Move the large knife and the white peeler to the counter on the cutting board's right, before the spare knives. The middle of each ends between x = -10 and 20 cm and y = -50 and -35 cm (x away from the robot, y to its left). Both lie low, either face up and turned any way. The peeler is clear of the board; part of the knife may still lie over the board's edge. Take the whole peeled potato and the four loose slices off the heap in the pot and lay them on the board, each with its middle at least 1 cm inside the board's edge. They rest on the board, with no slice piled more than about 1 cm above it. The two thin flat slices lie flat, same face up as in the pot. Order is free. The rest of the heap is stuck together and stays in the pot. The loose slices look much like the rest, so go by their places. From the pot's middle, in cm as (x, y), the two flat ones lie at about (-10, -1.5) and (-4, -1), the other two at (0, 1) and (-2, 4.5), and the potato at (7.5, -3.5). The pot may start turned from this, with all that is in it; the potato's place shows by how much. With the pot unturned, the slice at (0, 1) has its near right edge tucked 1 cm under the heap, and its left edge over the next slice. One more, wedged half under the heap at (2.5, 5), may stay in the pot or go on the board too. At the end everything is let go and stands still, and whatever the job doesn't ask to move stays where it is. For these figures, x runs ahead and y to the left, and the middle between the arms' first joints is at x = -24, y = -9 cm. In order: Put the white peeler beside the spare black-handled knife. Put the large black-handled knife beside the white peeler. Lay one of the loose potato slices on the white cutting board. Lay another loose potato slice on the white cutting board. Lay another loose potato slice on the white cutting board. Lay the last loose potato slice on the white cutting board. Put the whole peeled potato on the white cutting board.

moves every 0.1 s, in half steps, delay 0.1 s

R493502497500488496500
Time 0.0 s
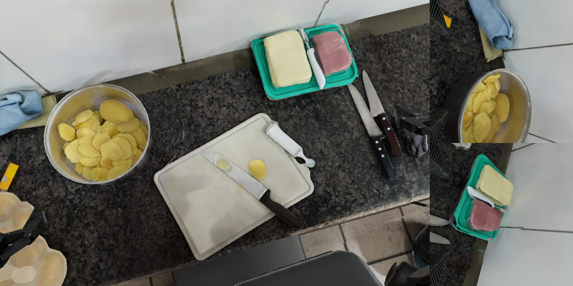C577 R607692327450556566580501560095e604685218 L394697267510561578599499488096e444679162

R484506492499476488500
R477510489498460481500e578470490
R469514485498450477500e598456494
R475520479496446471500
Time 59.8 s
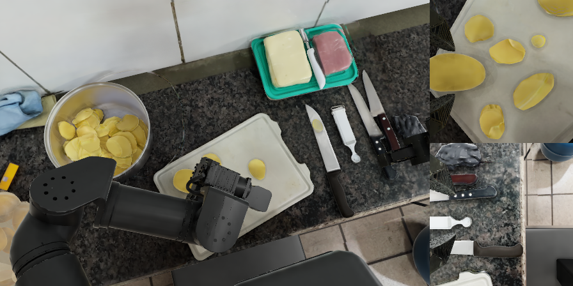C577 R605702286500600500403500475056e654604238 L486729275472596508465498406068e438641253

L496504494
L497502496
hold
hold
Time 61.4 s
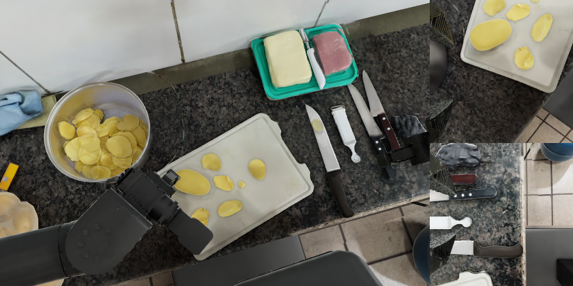C577 R605702286500600500403500475056e654604238 L462699260493600502431497427076e401618212

L400470472497518488500
L425478482497512492500
L446484488498508495500
L474492494
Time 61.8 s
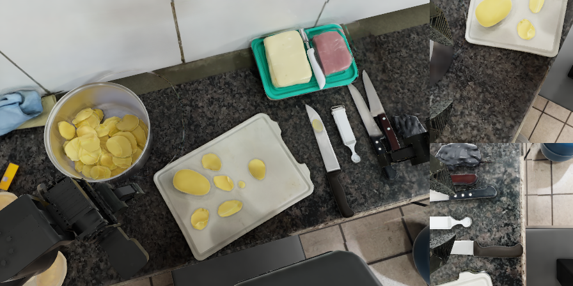C577 R605702286500600500403500475056e654604238 L447694255500600500423500436076e396617189

L487496500
hold
hold
hold
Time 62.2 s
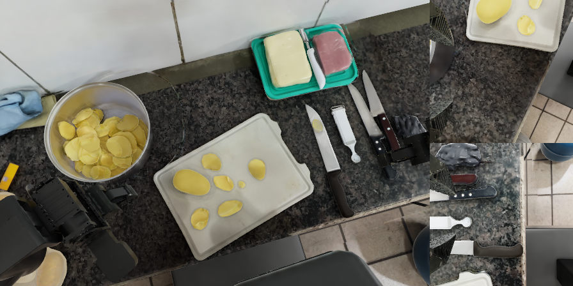C577 R605702286500600500403500475056e654604238 L446694255500600500423500436076e396617186

hold
hold
hold
hold
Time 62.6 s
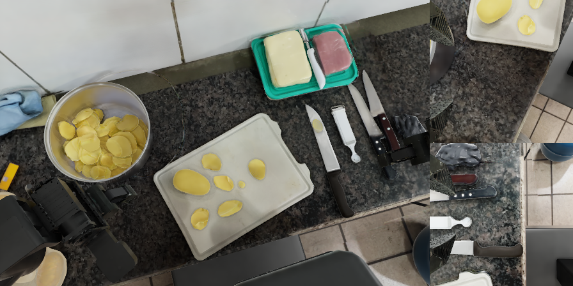C577 R605702286500600500403500475056e654604238 L446694255500600500423500436076e396617186

hold
hold
hold
hold
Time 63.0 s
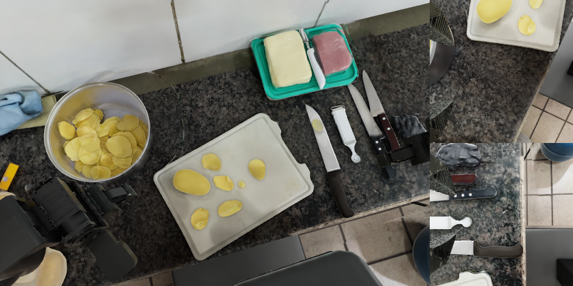C577 R605702286500600500403500475056e654604238 L446694255500600500423500436076e396617186

hold
hold
hold
hold
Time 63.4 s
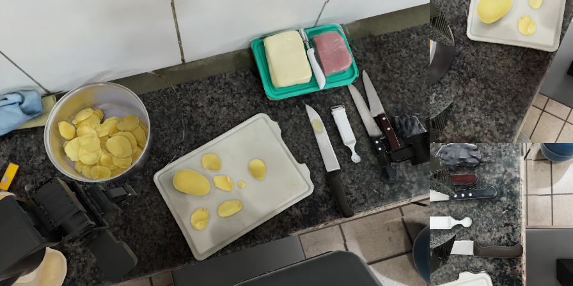C577 R605702286500600500403500475056e654604238 L446694255500600500423500436076e396617186

done
